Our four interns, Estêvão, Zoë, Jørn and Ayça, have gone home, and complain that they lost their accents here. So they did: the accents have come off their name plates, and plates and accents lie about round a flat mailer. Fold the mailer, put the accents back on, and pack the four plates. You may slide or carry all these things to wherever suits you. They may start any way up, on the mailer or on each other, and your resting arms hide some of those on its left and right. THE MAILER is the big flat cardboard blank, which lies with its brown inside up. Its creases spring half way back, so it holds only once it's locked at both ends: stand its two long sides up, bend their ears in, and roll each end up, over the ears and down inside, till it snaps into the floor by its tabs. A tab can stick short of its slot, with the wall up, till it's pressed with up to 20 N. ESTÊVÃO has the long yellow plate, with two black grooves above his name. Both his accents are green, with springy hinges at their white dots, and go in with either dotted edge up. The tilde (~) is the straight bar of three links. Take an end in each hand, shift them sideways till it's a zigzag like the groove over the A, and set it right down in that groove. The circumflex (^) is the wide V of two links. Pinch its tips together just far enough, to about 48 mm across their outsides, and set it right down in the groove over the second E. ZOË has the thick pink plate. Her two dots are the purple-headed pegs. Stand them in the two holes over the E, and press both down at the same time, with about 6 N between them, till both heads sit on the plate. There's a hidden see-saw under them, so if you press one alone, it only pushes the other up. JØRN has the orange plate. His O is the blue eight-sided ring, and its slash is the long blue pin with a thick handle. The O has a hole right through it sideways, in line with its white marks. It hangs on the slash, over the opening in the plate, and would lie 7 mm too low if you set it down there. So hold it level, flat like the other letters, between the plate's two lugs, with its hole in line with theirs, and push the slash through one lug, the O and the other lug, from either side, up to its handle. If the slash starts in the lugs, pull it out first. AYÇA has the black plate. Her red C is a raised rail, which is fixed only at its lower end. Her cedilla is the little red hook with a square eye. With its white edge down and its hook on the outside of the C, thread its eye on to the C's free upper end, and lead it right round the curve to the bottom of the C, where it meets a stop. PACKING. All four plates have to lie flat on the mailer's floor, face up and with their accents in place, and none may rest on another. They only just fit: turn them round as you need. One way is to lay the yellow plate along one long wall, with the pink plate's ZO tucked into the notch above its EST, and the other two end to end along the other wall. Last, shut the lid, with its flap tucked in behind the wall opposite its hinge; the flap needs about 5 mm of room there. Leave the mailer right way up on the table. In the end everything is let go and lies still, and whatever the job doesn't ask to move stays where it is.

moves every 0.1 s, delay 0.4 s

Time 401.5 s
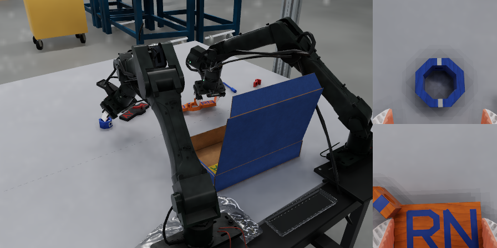C531 R515649541492592538597499525062 L430642505447579532550499586063

R494479463509515505490
R495479467508514505490
R496479473508512504490
R497480479507510505490
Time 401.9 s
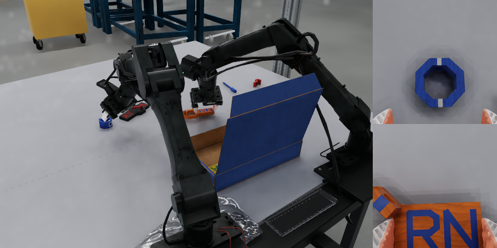C531 R512650525499591541599496512062 L430642505447579532550499586063

R496482483507508505490
R497483486507507504490
R498483488507506503490
R498485489506505503490
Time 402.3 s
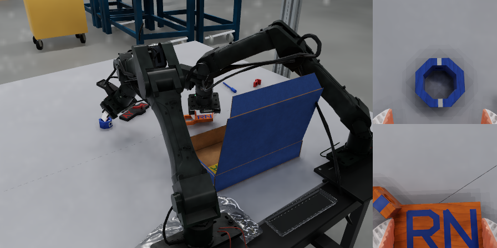C531 R511650516503590544600496503062 L430642505447579532550499586063

R498486490506505503490
R498487490505504503490
R498488490505504503490
R499488491505503502490
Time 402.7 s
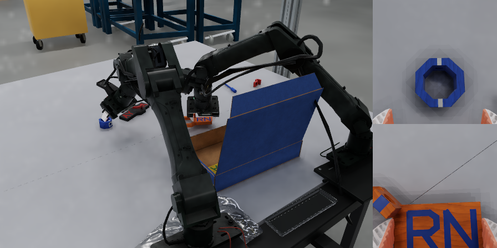C531 R510650511504589546600497498062 L430642505447579532550499586063

R500488493505502501490
R500488496504502501490
R500489497504501501490
R499489498504501502490
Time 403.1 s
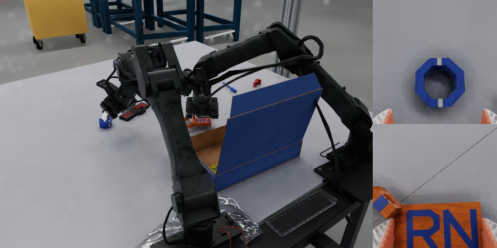C531 R510649509504588547600499495062 L430642505447579532550499586063

R499489498504501502490
R499488498504501502490
R499489498504501502490
R499489498504501502490
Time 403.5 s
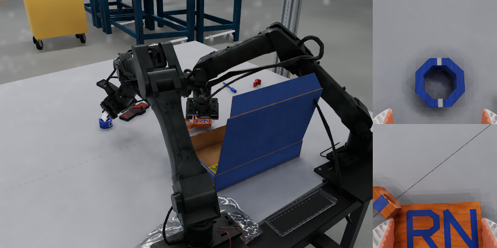C531 R510649508505588548600498493062 L430642505447579532550499586063

R499489498504501502490
R499489498504501502490
R499489498504501502490
R498489498504500502490
R498489499503500502490
R498489500
R498489501
R498493501
R498497501
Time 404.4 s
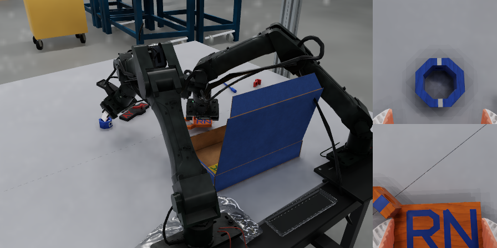C531 R510649507505587550600498493062 L430642505447579532550499586063

R499501501
R500503500
R500502500
R500503500
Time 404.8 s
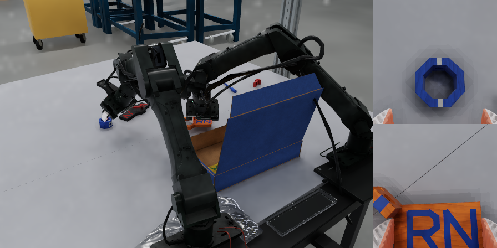C531 R510650507505586551600499493062 L430642505447579532550499586063

R500505501
R501506500
R501505500
R501504500
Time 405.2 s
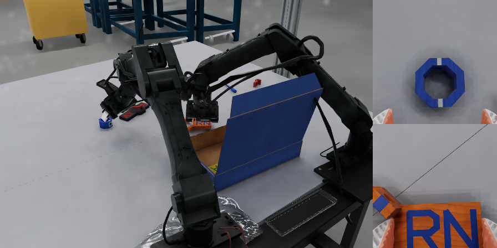C531 R510651507504586551600500493062 L430642505447579532550499586063

R501504500
R501504500
R501504500
R501504500
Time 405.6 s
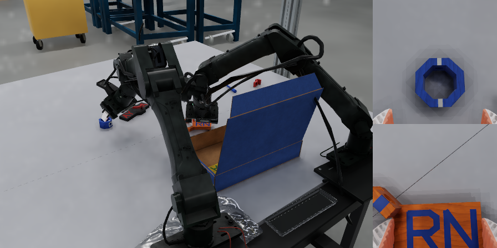C531 R509652507503586551600501493062 L430642505447579532550499586063

R501503500
R501504500
R501504500
R501504500
R501504500
R501504500
R501504500
R501504500500500499516
R501504500500500499516
R501503499500500499511
R501504499
R495488500500500502500
R489473500501500505500
R489465498501500506500
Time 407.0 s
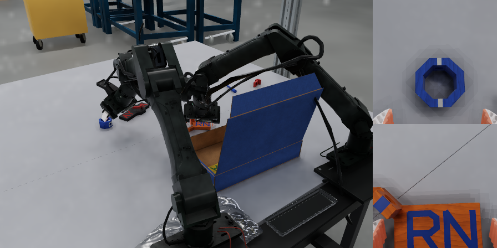C531 R509652508503586551600501493076 L430642505447579532550499586063

R489459497501500506500
R493455496500499505500
R493448499501499507500
R499450513500498509492
R506456525499496509492
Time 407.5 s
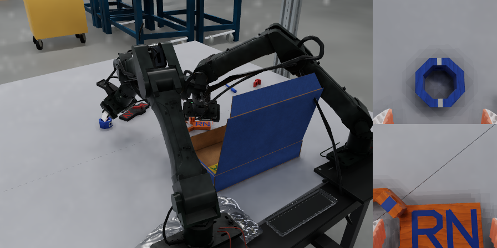C531 R509650507503586552600500493077 L430642505447579532550499586063

R515464533498493506495
R517476528497494502500
R518486528497493501492
R517493527497490502492
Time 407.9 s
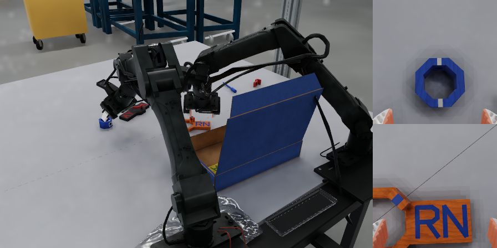C531 R509641507501585552600503494071 L430642505447579532550499586063

R522494532497489501494
R520490528498491501500
R519489528499490501490
R518490528499488502491
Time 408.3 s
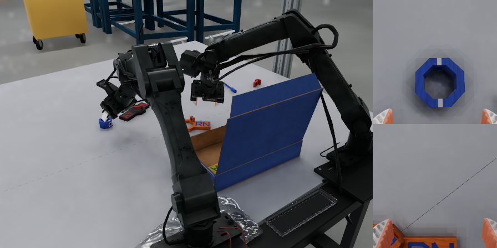C531 R514638518495586552600507498062 L430642505447579532550499586063

R522492533499487502495
R519490527499489501500
R518491526500488501492
R516491527502487503492
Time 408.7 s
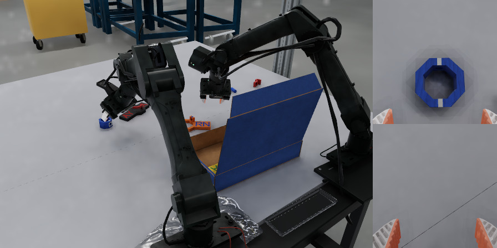C531 R520639527493586551600506503053 L430642505447579532550499586063

R521492532502487502495
R519490525501489501500
R517490525503488501494
R516490528504487502494
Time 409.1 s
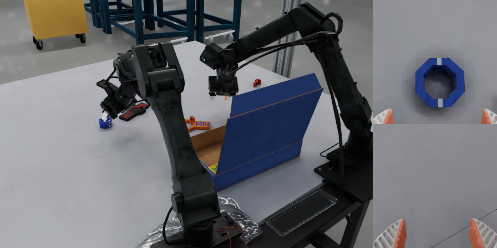C531 R527641538489585551599507510045 L430642505447579532550499586063

R521491533505486502500
R518490526504489501500
R517491524504488500500
R514490526506487501500
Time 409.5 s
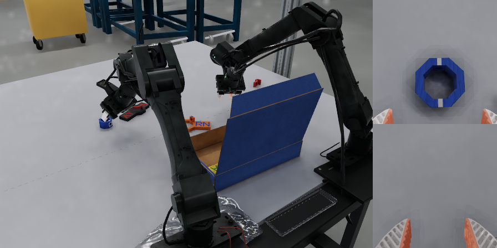C531 R534644548484583553598507518037 L430642505447579532550499586063

R517492528506487501500
R519495525505488499500
R513496519504489499500
R509496515504490499500
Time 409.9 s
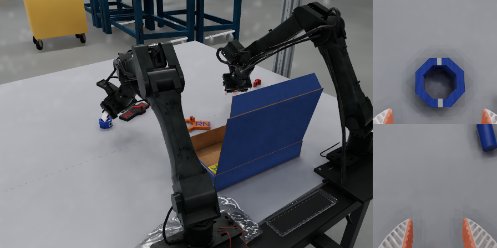C531 R540645558480580557596506526037 L430642505447579532550499586063

R507498512503491499500
R507501510502492499500
R507502509501493499500
R507504507500494500500
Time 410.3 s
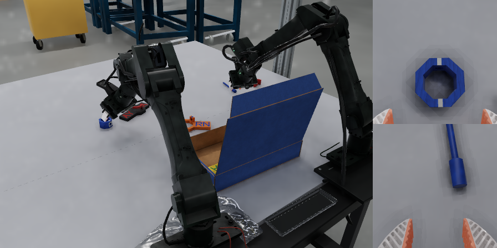C531 R545644566478576561595503531037 L430642505447579532550499586063

R507505507500494500500
R506505507500494500500
R506505506500495500500
R504504503499495500500
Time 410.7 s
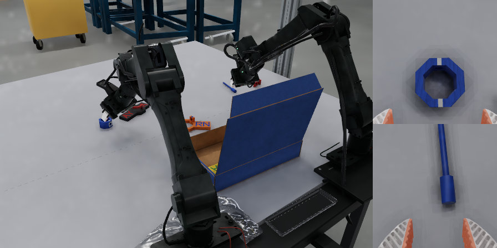C531 R547643570476574563594500535037 L430642505447579532550499586063

R503504501498496500500
R502503501498496500500
R502503501498497500500
R502503501498497501500
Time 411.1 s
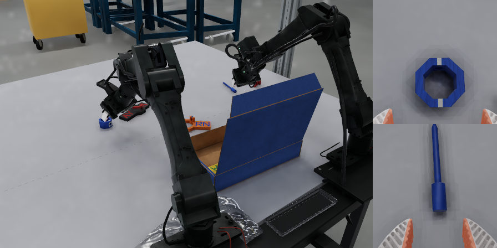C531 R548643572475572564593499537037 L430642505447579532550499586063

R502502501498497501500
R502502501498497501500
R502502501498497501500
R502502501498497501500
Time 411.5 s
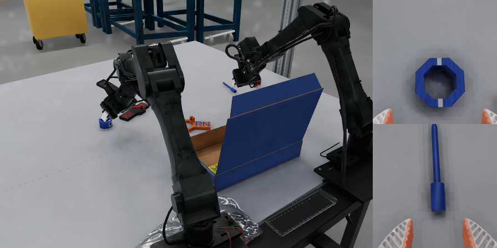C531 R548643572475573564593499538037 L430642505447579532550499586063

R502502501499497501500
R501502501
R500502499
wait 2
R500502501
R499503502
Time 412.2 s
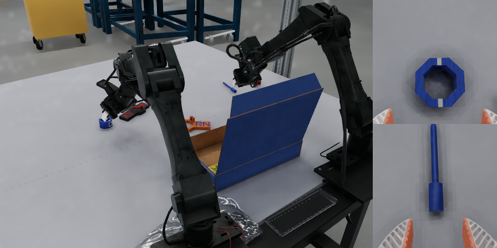C531 R549644572474573563592500539036 L430642505447579532550499586063

R498504506
R496505509
R495503513
R492498516502498502500
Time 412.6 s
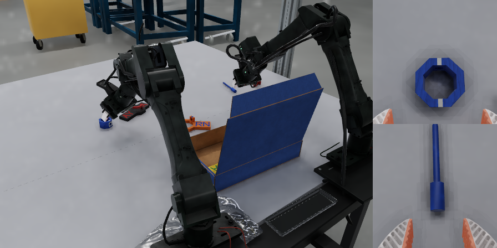C531 R549644572473573562592500540036 L430642505447579532550499586063

R491496517503498502500
R491497517503498502500
R492498516503499502500
R493499514502499502500
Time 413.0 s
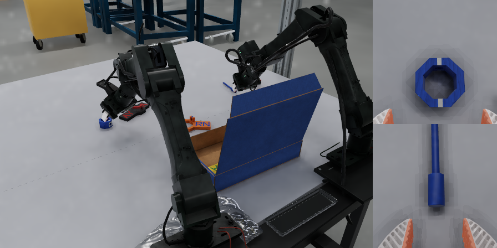C531 R549649573474575561592499540036 L430642505447579532550499586063

R493497513502500502500
R493496513503500502500
R493496513503500502500
R494497513502500502500
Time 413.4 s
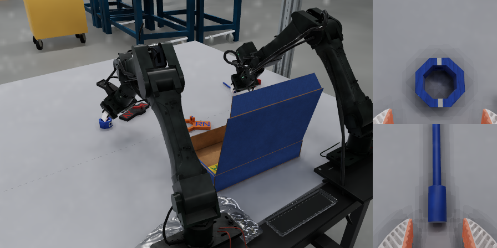C531 R547652576473575561591499541036 L430642505447579532550499586063

R495495511
R496495508
R497495507
R497495506
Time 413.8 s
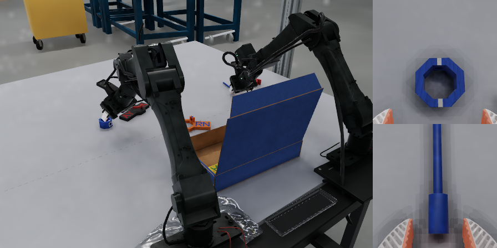C531 R546653578473575561591499541036 L430642505447579532550499586063

R497495506
R498495506
R498495506
R498495505
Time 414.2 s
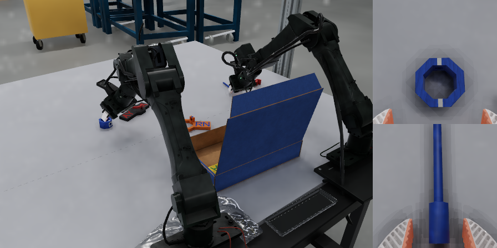C531 R546653579473574561591500541036 L430642505447579532550499586063

R498495505
R498495505
R497495505
R498495505
R498495505
R498495505
R497493507502499501500
R496491508503499501500
R496491508
R496492507
R497495503
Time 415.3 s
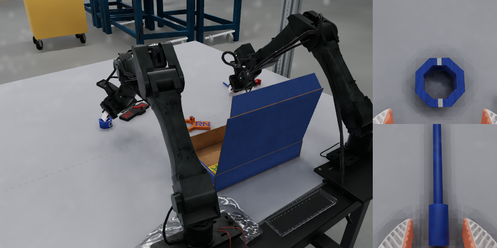C531 R546653579473574561591500541036 L430642505447579532550499586063

R497498500500500501500
R497498500
R498499499
R498498500
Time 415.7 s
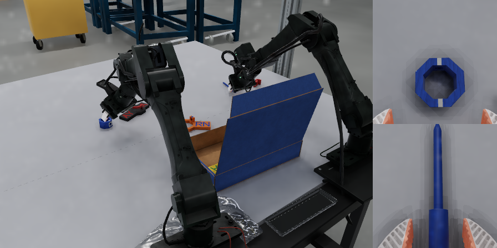C531 R545652580472573562591499541036 L430642505447579532550499586063

R497498500
R497498500
R497498500
R497498500
R497498500
R497498500
R497498500
R497497501
R497498501
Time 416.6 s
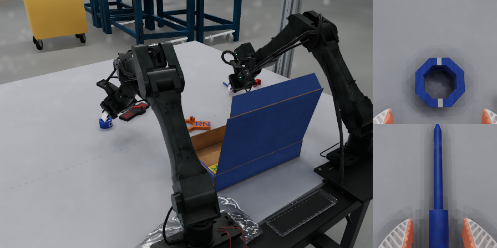C531 R545652580472573562591499541036 L430642505447579532550499586063

R497498501
R497497501
R498497501501500501492 L500501501500500501500
R499497502501500501492 L501503502501500502500
R500498502501500501484 L499506504503500505500
R499498502501500501484 L496510503503499507500
R500498502501500500486 L497517498500498507500
R500498502501500500492 L497518498499498506500
R497483506503500502494 L495520497497499505500
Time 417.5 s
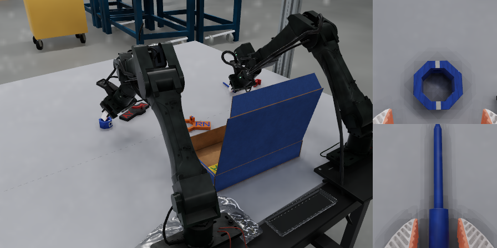C531 R545653580472574562591500542023 L429640507445576535550496586063

R494469511505500503495 L493522496496499503500
R493466512505500504495 L495519495496499502500
R493460509505499503490 L494516497497499501500
R495458504504497502490 L492512500
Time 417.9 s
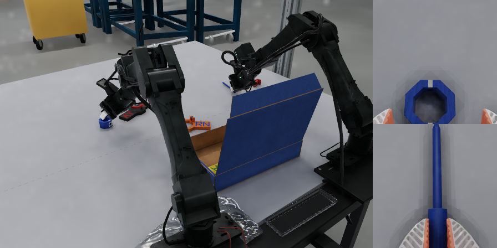C531 R545653580472574562591500542013 L427642509440570537549495587063

R492457498503491499490 L490510503
R487454496504485498490 L487508504
R484456493504480496490 L488503503
R483461490503477495490 L490500501
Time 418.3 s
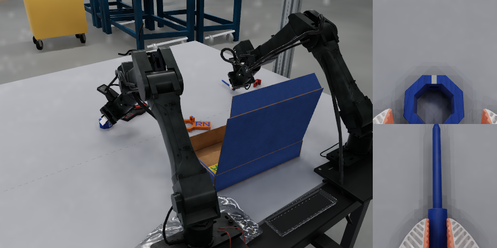C531 R545650580473575560591500542013 L426648509440572535549498587063

R483466487503475495490 L492498500
R483469486502474495490 L492498500
R483470484502473496490 L493498500
R481471484502472498490 L493498500
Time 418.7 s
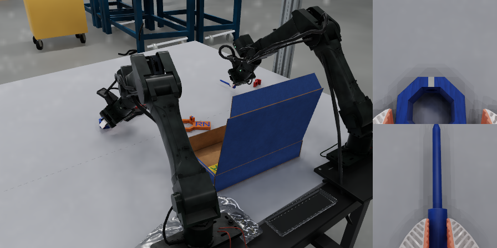C531 R544646577470579553585497553013 L425651510440572534549499587063

R482473483502471498490 L493498500
R482475483502471499490 L493498500
R482477483501471500490 L493498500
R481482481500471500490 L494498500
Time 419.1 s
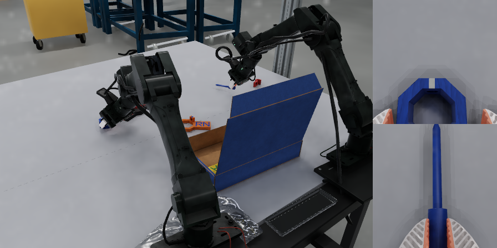C531 R542645571466586538568494574013 L425651510440572534549499587063

R481487480500470501490 L494499500
R481494478499470501490 L495499499
R481499476498470501490 L495500499
R480499476498470502490 L495500499
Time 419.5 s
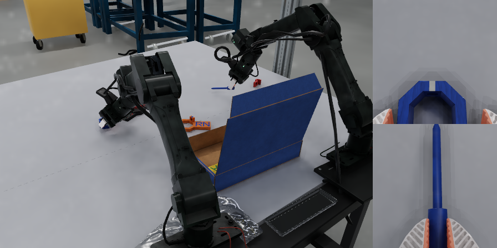C531 R540642565461589524546496589013 L425651510439571535549499587063

R478496476499469505490 L495500499
R478495477499469506490 L495500499
R478497476499470507490 L495500499
R478498475499470508490 L495500499
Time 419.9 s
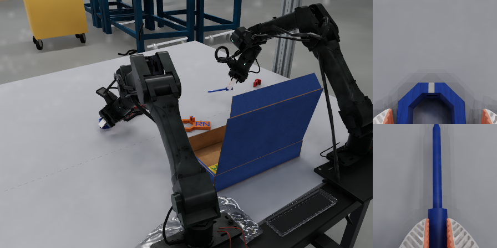C531 R537642559459591509522500598013 L425650510439571535549499587063

R479499474498470510490 L495500499
R479498474498470511490 L497499499
R479498474498471512490
R478497473499471513490
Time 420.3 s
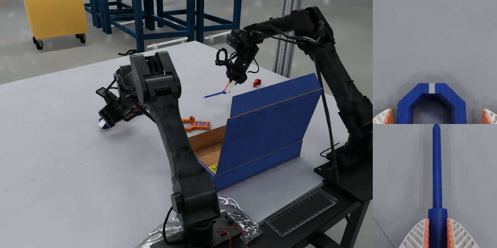C531 R533642552455589493495505600013 L424651510439571535549499587063

R478497472498472514490
R479497473498473515490
R483497480499480513490
R484497483500483513490
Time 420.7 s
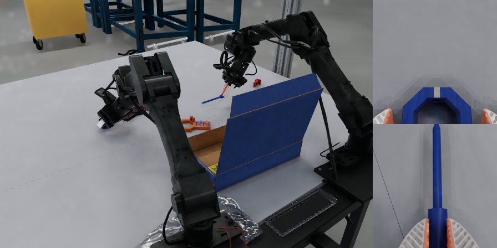C531 R531643546453586479472508596013 L423651510439571535548499587063

R486496483499485512490
R486496483499486511490
R487497483499487510490
R488497486499489508490
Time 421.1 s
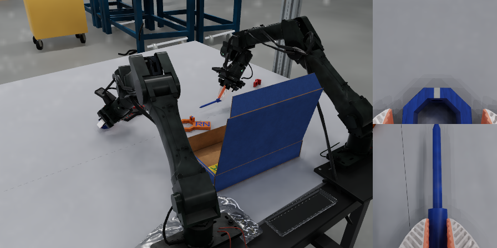C531 R527644541451580466451507587013 L423651510439571535548499588063

R488496486499490508490
R488497486499490508490
R489497486498490508490
R490497488498493507490
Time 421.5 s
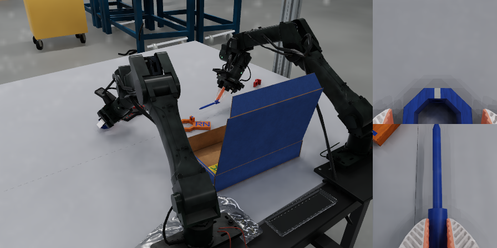C531 R525644537450576460441504581013 L423651510439571535548499588063

R491497491499495506490
R493496492499496504490
R494497492499497503490
R493497493499497503490
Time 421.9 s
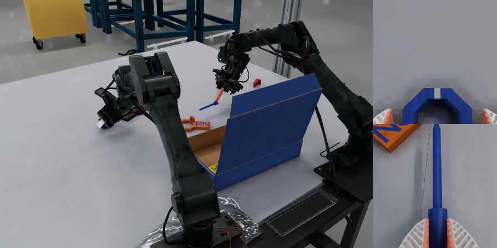C531 R524644535449574455435502576013 L423651510439571535548499588063

R493498493499498503490
R493497494499498503490
R494498492499498503490
R494498493499498503490
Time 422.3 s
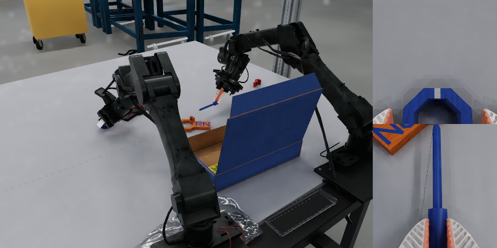C531 R523644535449573454434501575013 L423651510439571535548499588063

R495498492498498502490
R495498491498498502490
R494498492499498502490
R495498492498498502490
R495498492498498502490
R495498492499498502490
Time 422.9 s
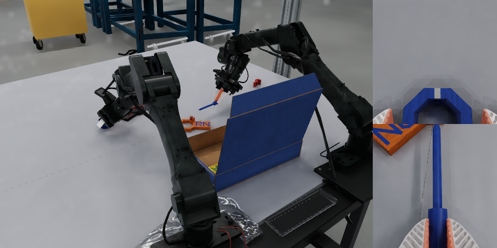C531 R523644535449572454434500575013 L423651510439571535548499588063

R494498493499498502490 L500500500500500500492
R495498492498498502490 L500500500500500500492
R495498492498498502490 L500500500500501500484
R494498492499498502490 L500500500500500500484
R494498493499498502490 L500501499500500500485
R495498492498498502490 L500501499500500500490
R495498492498498502490 L500501499500500500492
R494498493499498502490 L501502498499500500492
